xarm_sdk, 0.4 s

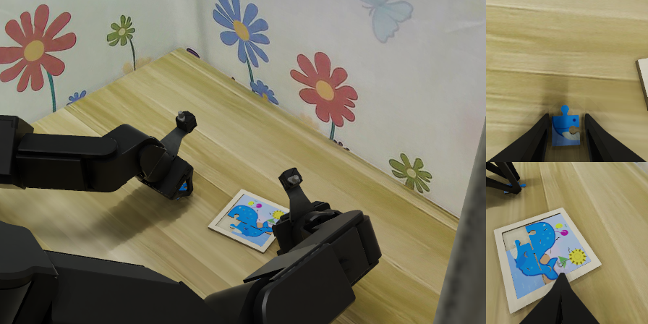R 564 -73 17, 18 80 -58, 98 -21 0, 0. L 511 124 14, 53 2 -85, 9 -100 3, 38. Camera -126 -697 987, 52 54 -66, 72 -69 0
right.set_servo_cartesian([563.9, -73.0, 17.0, 179.6, -54.5, 78.0])
right.set_gripper_position(0)
left.set_servo_cartesian([510.8, 124.2, 13.9, 178.1, -32.3, 6.2])
left.set_gripper_position(323)

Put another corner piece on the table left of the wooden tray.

right.set_servo_cartesian([548.9, -80.3, -7.9, 182.5, -51.9, 75.7])
left.set_servo_cartesian([521.2, 127.5, 39.9, 178.3, -31.5, 7.4])
left.set_gripper_position(202)
